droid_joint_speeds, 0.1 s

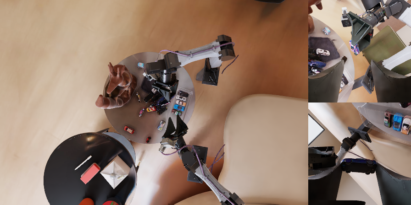R joints 21 93 78 -60 -46 51, 239 -67 212, -9 74 -67, -44 -64 -64, 64. L joints -37 50 22 32 19 -46, 208 52 261, 55 -83 7, -62 -35 70, 53. Camera 300 26 1290, 2 -4 -100, -99 -16 -1

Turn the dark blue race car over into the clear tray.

[-0.04, -0.13, -0.22, 0.49, -0.60, 0.62, 0.73, 0.06, 0.52, -0.25, 1.55, 0.09, -0.38, 0.38]
